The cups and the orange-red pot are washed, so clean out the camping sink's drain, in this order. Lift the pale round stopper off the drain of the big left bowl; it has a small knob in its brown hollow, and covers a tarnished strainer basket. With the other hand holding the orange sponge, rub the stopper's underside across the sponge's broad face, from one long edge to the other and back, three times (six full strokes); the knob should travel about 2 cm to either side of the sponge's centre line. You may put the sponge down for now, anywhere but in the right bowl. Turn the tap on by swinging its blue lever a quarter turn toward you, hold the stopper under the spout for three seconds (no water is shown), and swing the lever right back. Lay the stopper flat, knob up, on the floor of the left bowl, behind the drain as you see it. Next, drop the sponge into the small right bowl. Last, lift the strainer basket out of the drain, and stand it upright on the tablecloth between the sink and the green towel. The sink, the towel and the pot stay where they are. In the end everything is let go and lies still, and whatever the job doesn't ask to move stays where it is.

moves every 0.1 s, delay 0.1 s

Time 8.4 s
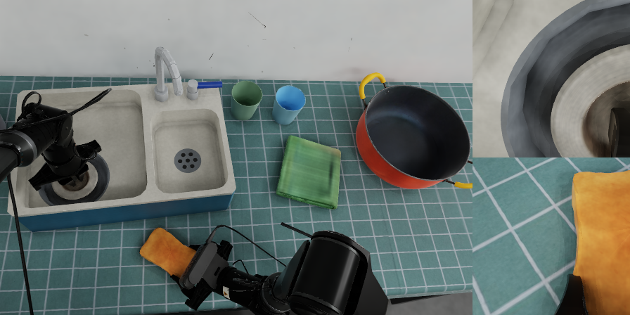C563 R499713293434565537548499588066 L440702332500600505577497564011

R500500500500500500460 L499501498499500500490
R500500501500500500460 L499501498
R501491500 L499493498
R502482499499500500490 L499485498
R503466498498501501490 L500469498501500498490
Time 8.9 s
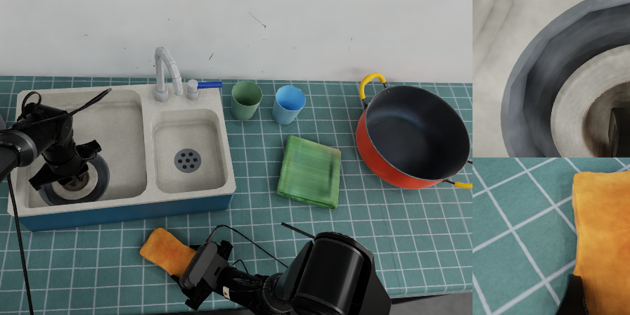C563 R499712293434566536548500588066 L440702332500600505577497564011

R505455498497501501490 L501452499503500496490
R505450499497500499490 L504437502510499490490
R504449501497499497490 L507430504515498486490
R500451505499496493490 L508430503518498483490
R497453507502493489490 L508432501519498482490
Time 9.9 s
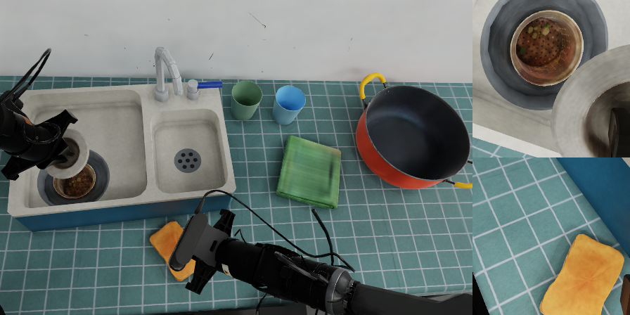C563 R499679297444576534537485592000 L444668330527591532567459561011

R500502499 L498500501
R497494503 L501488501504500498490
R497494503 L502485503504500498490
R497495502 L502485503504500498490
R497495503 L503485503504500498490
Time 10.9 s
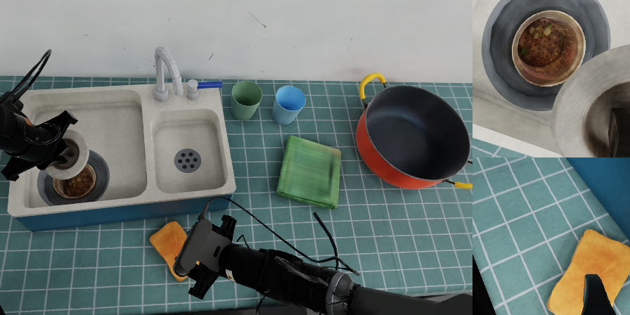C563 R500684293440574532539493592061 L443669331525592531568460561011

R503518496488515511534
R503518496488518511517
R503518497490519510505
R504518497495519507500
R505518499498518504500
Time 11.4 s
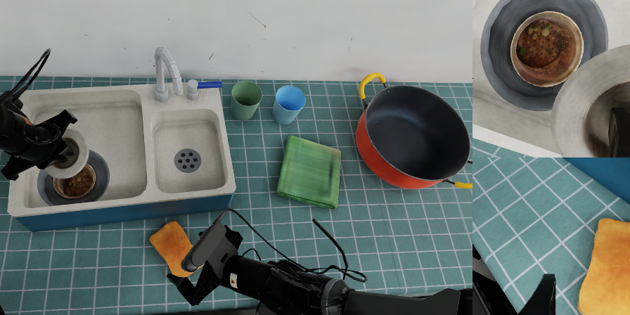C563 R501690291437570533558514580094 L443669331525591532568460561011

R506518500503516500500
R507517501506513497500
R508515502508510495500
R508512503507508495500
R508511502506505495500
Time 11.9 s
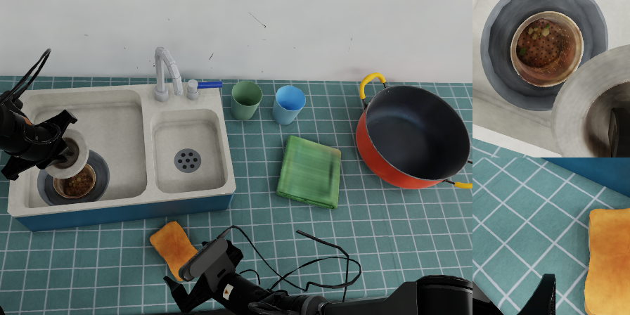C563 R501695290444568547570510571094 L443669331525591532568460561011

R507511501506503494500
R507512501507502494500
R507512501507502493500
R506508502505502495500
R506505503503501497500
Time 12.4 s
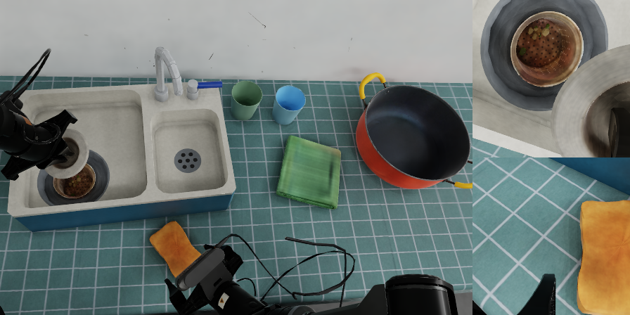C563 R502699289449568552572500569094 L443669331525591532568460561011

R504503503
R504502502
R504502502
R504502503
R504503502
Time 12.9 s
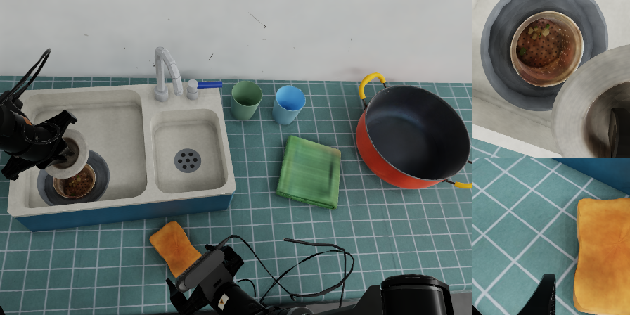C563 R503699290449568553572499569094 L443669331525591532568460561011

R503502501
hold
hold
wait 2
R499508501501502500500
R498516502501504501500
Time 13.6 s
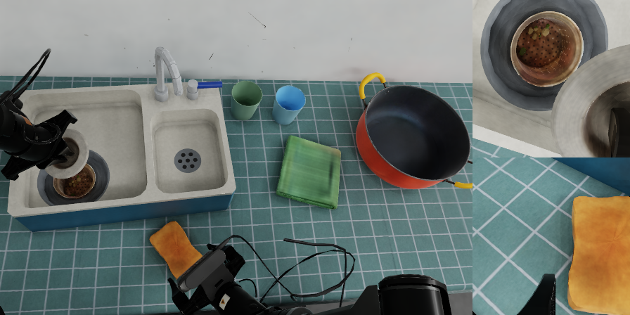C563 R504700290450568554572498569094 L443669331525591532568460561011

R497521503502505502500
R496520503501504502500
R496518503501503502500
R497514502501502502500
R496511502501502502500
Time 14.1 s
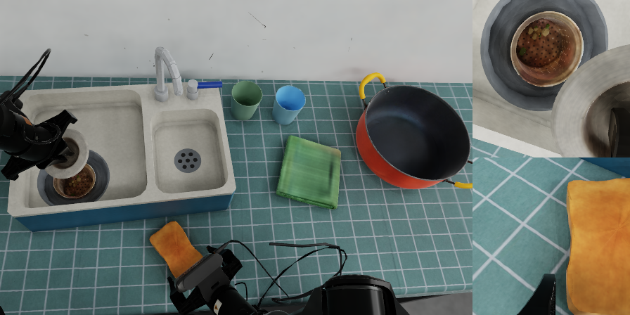C563 R503708292453567558576497565094 L443669331525591532568460561011

R496508502
R495507502
R494506503
R493506503
R493505504
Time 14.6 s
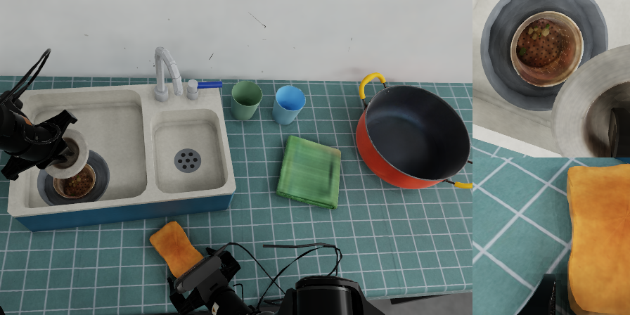C563 R503712292453566559576496565094 L443669331525591532568460561011

R495502503
R495499503
R496498503
R496498503
R496498502
R496498502
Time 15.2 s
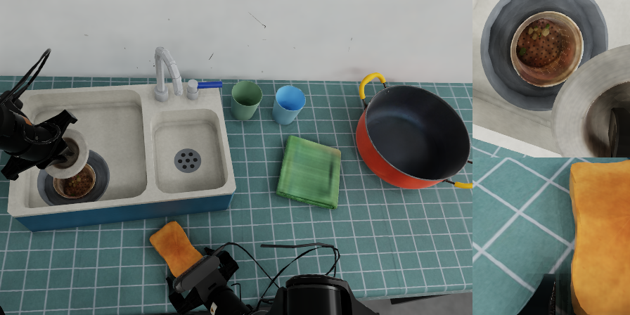C563 R502713292453566559576497565094 L443669331525591532568460561011

R497499502
R499499502
hold
hold
hold
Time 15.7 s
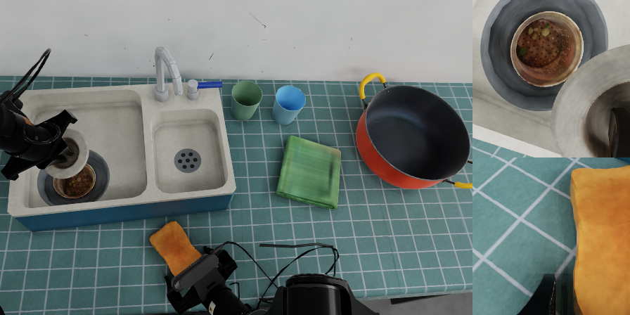C563 R502713293453566559577497564094 L443669331525591532568460561011

hold
R500500500500500500460
R500500500500500500460
R500500500500500500460
R500500499500500500460
R500500499500500500460
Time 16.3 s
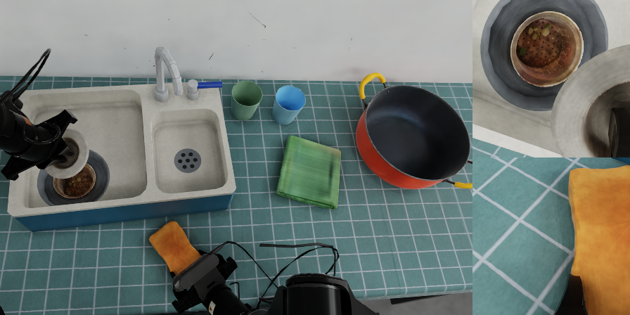C563 R502713293453565559577497564066 L443669331525591532568460561011

R500500499500500500460
R500500499500500500460
R500492499500498500490
R500483498500496500490
R500470496499490500490
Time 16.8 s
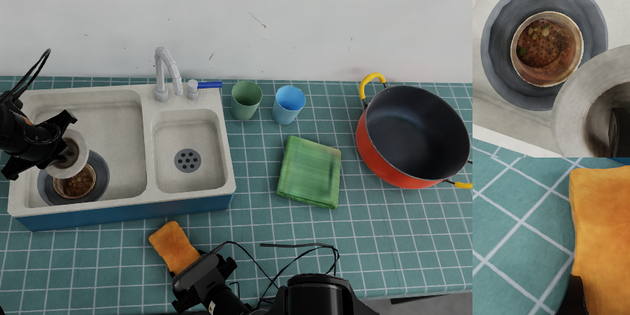C563 R501712293452565559576498565066 L443669331525591532568460561011

R503463496499486498490
R505472496499487497490
R503472495499483496490
R502470495499479496490
R501466497498476494490
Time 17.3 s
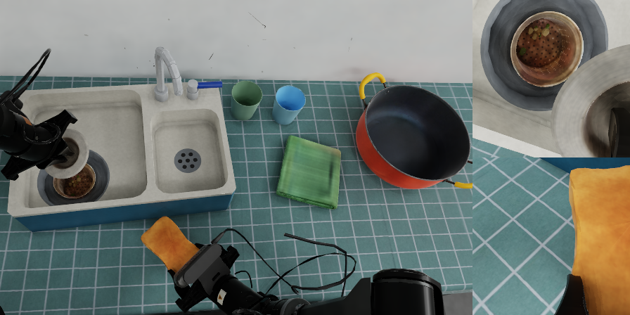C563 R500696292441566548564501577066 L443669331525591532568460561011

R499466497498475492490
R496466500500477489490 L504494499501500497491
R496466503502479487490 L509489498501499495491
R496468508506484486490 L518481496502499492491
R496470512509489486490 L526475494503498489491
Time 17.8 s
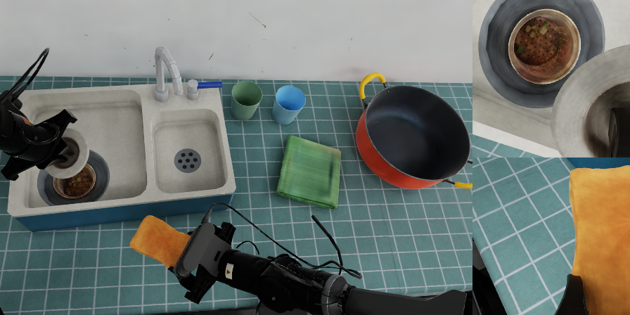C563 R498683292438573528537495593066 L444667330527591533567458561011

R495473519513495488490 L531474494503498488491
R493475524516497492490 L534476493503498488491
R488478530518497494490 L533483493501499490491
R484482534519497495490 L532487494500499491491
R487488526514497496490 L523491497501499493491
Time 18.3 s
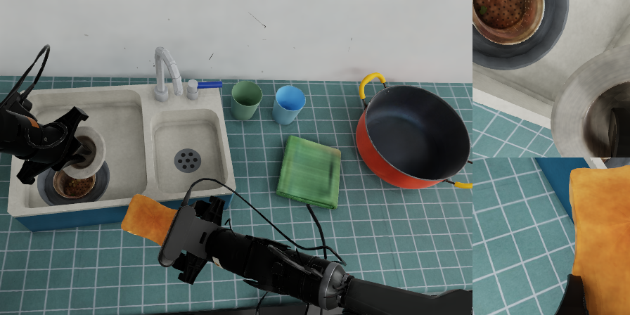C563 R493673303444572541530471591066 L455660327537586535560449561011

R486491528512499495490 L522493498501498493491
R485494530510499494490 L522494499501498494491
R488495526508500495490 L519496499500498495491
R491497524506501495490 L518498499500499495491
R493499522505502496490 L516498499500499496491
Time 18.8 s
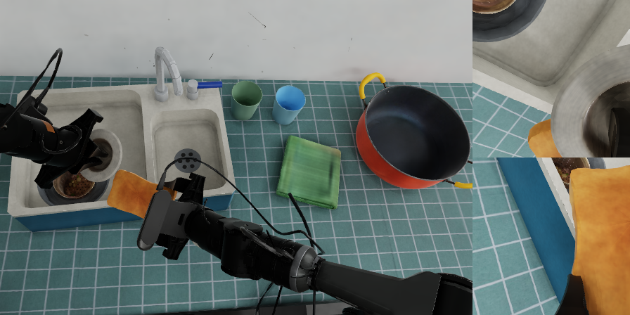C563 R487671312446569548525458587065 L462658326541584535556446563011

R493500522504502496490 L516499499500499496491
R497499516503502497490 L512499500500499496491
R498499514502502497490 L511499501500499497491
R498499512502502497490 L511499501500499497491
R498500512502502497490 L511499500500499497491
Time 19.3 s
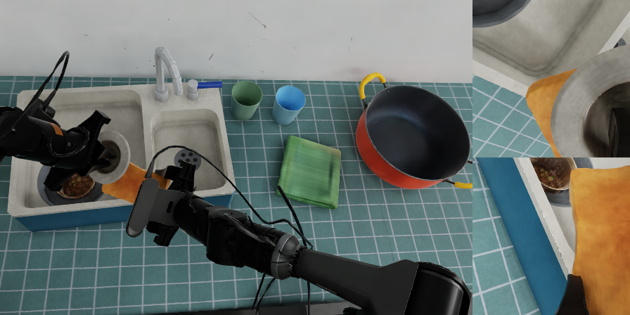C563 R483671318449569551526455586065 L465658325543583535555445563011

R499500512502502497490 L510500501500499497491
R500499510502501498490 L509500502
R500499510 L509500501
R500499510502501498490 L510500501500499497491
R499499510 L510501501500499497491
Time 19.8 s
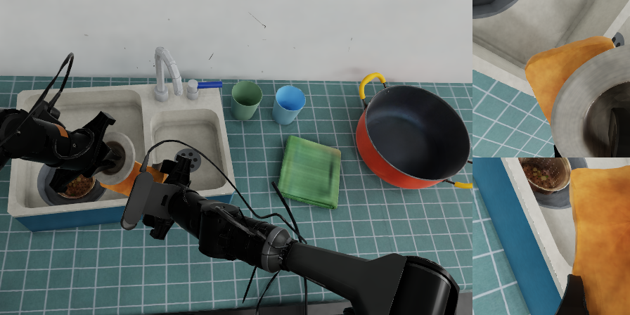C563 R482672321451569552526454585065 L467658324544583535554445563011

R500499507 L508501501
R501498506 L506501502
R502498504 L506500502
R502498504 L505500502
R503498504 L505500502
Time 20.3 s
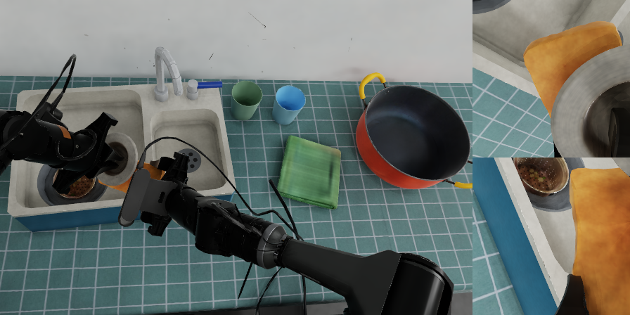C563 R481672322451569553526454585065 L468658324544582535553444563011

R503498504 L504500502
R502499503 L503501501
R502499501 L502502500
R501500501
hold
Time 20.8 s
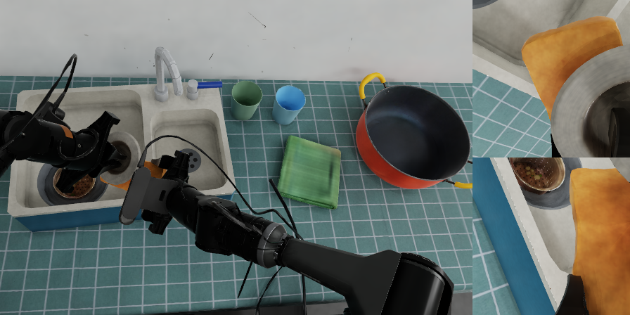C563 R482672323452569554526453584065 L469658325545582536552443563010

hold
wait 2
L503506504
L505512508
L508517511
L509518512501501500491
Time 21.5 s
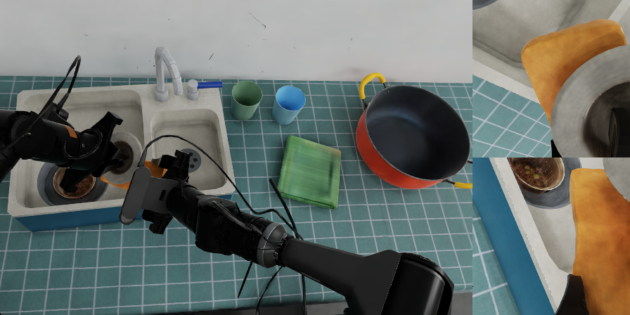C563 R482672323452569554526452584065 L471662327545582536552444564010

L507514509
L505510507
L503505504
R498498499 L502503503
R498498498 L500503500
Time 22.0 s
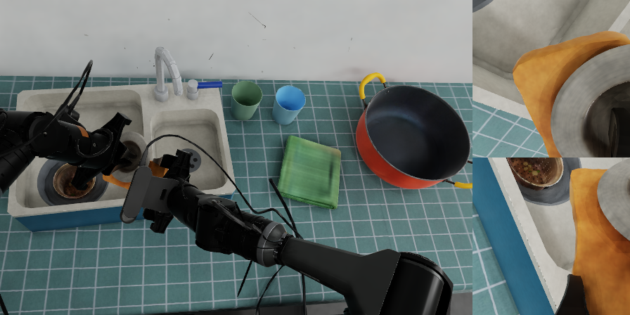C563 R483672324453570554526452584065 L473665329545582536552443564010

R498497498 L499504498
R498498498 L497507493
R498497498 L495509488
R498497498 L492513479
R498496499 L490517473
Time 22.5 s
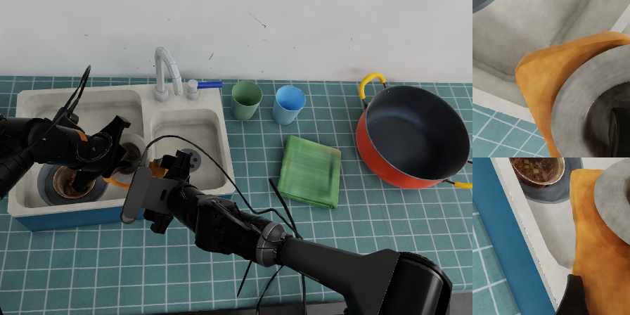C563 R483673323453570554525452584065 L472667327546580538551441563010

R498496500 L491517473498502501491
R498496500 L492513477
R498496500 L495509483
R499497500 L496506487
R499497500 L498503493
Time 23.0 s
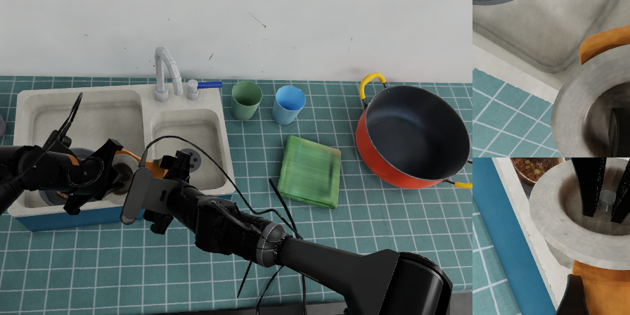C563 R483673323453570554525452584065 L470671320546581537552442563010

R499498500 L500501497
L502498503
L504495508498502500491
L506491516
R498500498 L508487522
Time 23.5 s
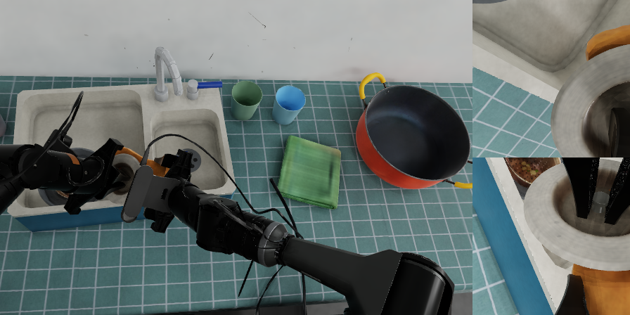C563 R484672324453570555527453584065 L471671321546582535552443564010

R496500497 L508486524
R495500496 L506486524
R496501497 L502491517
R497501497 L500494513
R497501497 L498497507
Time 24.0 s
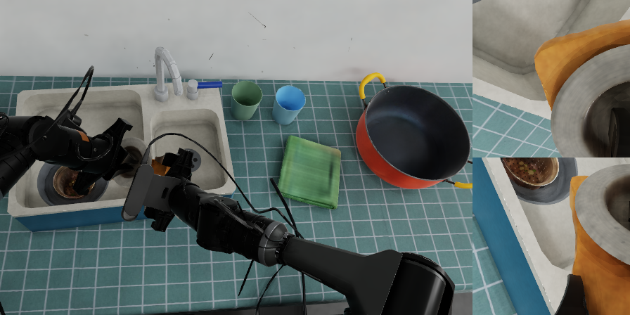C563 R483672324453569555527452584065 L474667327548581533552443564010

R497501497 L497499504
R498501498 L495503498
R498501499 L493506494
L490510486
L489514480502501500491
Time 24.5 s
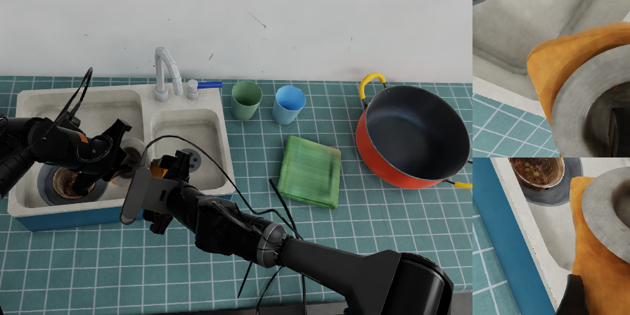C563 R482672322452570553525452584065 L472668326547581535552443563010

R503499503 L490515478
R505498506500503501490 L491516477
R505497506500504501490 L493515480497501501491
R505497506500503501490 L494512484496501501491
R505498505 L497507491497501501491
